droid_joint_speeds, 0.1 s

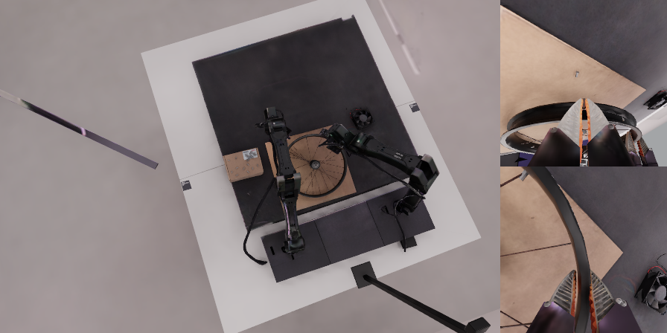R joints 36 116 86 -40 12 -12, 412 -66 105, 40 1 -92, 60 -75 26, 14. L joints -8 152 148 -85 24 -39, 491 139 92, -6 -41 -91, 51 -80 32, 4. Camera 196 416 1303, 18 -6 -98, -33 -94 0

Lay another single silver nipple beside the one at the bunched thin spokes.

[0.00, 0.00, 0.00, 0.00, 0.00, 0.00, 0.90, -0.01, 0.03, -0.20, 0.12, 0.00, 0.01, 1.00]
